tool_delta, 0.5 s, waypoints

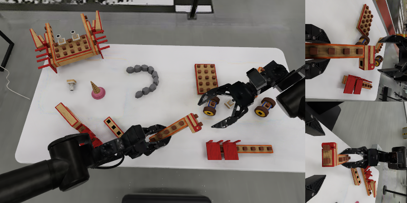R 179 588 193, -78 51 -36, -42 -1 91, 83. L 48 665 149, 79 50 36, 42 0 -91, 31. Camera 740, 0 92 39, 100 0 0

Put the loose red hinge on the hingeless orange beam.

R502498549500501501501 L500500500500500500469
